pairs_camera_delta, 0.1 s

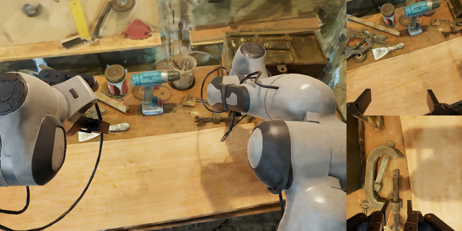R 213 -18 1205, 0 47 88, 3 88 -47, 30. L -220 30 822, 9 17 98, 98 14 -12, 88. Camera 1058, 0 -60 -80

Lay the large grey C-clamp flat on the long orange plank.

R: position x=-5 y=-10 z=+20 rotation rx=-0.5 ry=+0.5 rz=+1.7 grip=+1
